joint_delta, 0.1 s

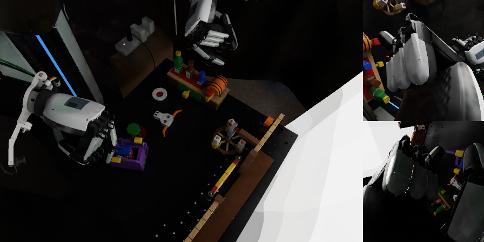R joints -14 -30 19 -96 -28 -3, 380 -177 177, 24 8 -97, -82 -51 -25, 31, tips 38 100 70, 40 43 75, 24 75 5, 40 72 -8, 55 71 -20. L joints 13 -31 56 -80 46 -147, 449 220 190, 53 5 -85, 7 -100 -2, 42, tips 16 -106 82, 17 -38 84, 14 -73 18, 31 -74 7, 48 -74 -3. Camera 628 -214 665, -28 38 -88, 80 59 0

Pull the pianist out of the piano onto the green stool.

R478378478533332443493t500499500i500501500 L522511534444492549505t500501500i500500500m500500500
